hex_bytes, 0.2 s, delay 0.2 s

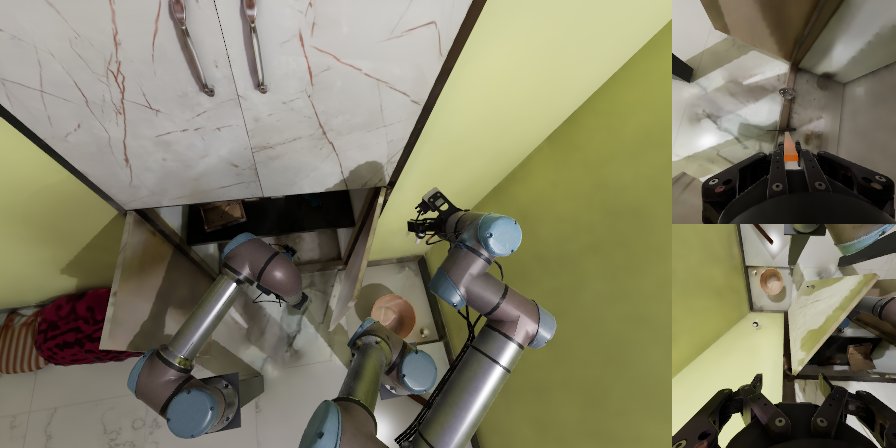R 319 786 358, -8 87 48, -98 0 -18, 87. L -156 1630 456, -16 97 20, -35 -24 91, 20. Camera 1399, 8 92 39, 100 -9 0

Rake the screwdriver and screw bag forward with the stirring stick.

8008008008008008000068188028017FF81380FFFB
